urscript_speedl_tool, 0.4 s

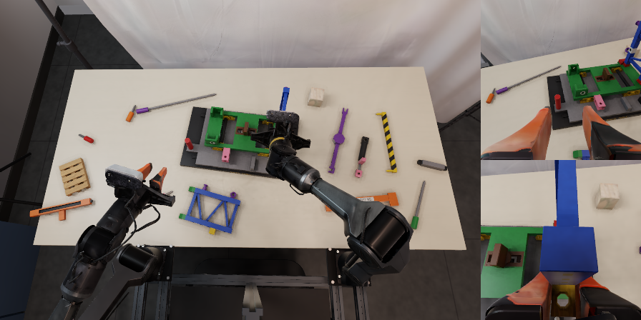R 96 798 369, 10 73 67, 99 1 -15, 18. L -232 685 215, 27 49 83, 95 1 -31, 28. Camera 980, -3 94 33, 100 3 0

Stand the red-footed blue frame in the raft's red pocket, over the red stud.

speedl(in_tool([-0.012, 0.001, 0.010, 0.00, 0.08, -0.01]), a=5) # right
rq_move(255) # right
speedl(in_tool([0.000, 0.000, 0.000, 0.00, 0.00, 0.00]), a=5) # left
rq_move(181) # left
